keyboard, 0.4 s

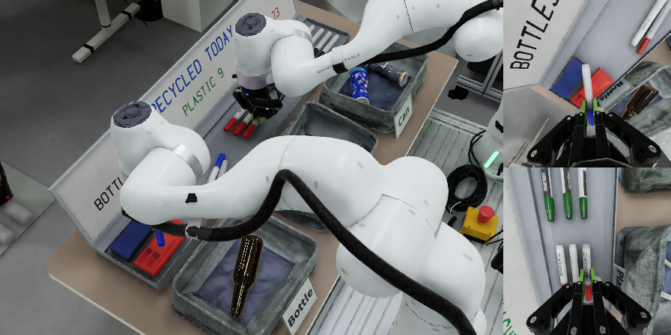R 30 1132 1026, 7 99 13, 86 0 -51, 15. L -193 1059 651, 0 100 -1, 97 1 24, 14. Camera 1199, 1 80 60, 100 -1 0

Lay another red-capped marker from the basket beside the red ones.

R> r6 z13 L> x14
